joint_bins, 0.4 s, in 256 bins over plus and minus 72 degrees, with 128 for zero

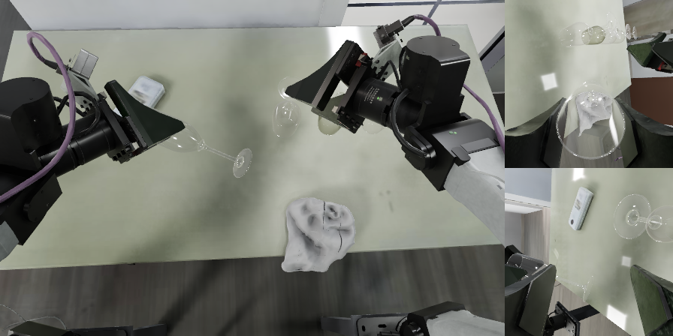R joints 13 82 59 -5 -27 46, 378 -120 219, 67 62 -41, 8 -61 -79, 82. L joints -15 73 50 -3 30 -47, 329 108 219, 62 -69 -37, -15 -57 81, 51. Camera 58 -5 718, 37 -3 -93, -4 -100 2

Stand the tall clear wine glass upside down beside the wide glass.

132 131 102 181 135 177 241 125 148 121 176 116 81 32
